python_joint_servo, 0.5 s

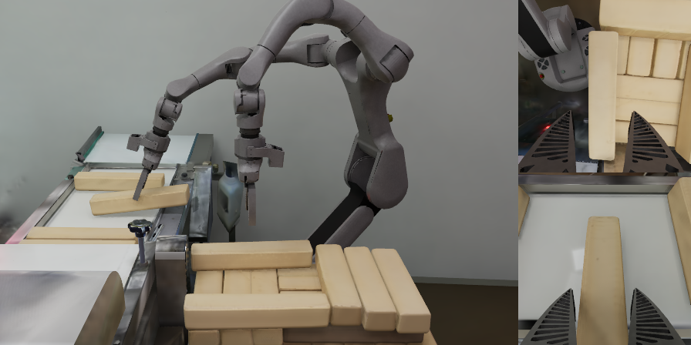R joints 15 -31 -113 -47 145 -36 -40, 708 -313 85, 35 -13 -93, -34 -94 0, 98. L joints -66 -16 -170 -98 12 -34 26, 465 234 186, 0 0 -100, 26 97 0, 97. Camera 977 1682 876, -33 -88 -34, -94 35 0
right.servo_j([0.270, -0.543, -1.970, -0.829, 2.522, -0.624, -0.702])
right.gripper.move(0.098)
left.servo_j([-1.149, -0.277, -2.969, -1.718, 0.217, -0.590, 0.449])
left.gripper.move(0.097)

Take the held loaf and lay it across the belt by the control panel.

right.servo_j([0.322, -0.793, -1.977, -1.373, 2.528, -0.358, -0.881])
right.gripper.move(0.099)
left.gripper.move(0.099)
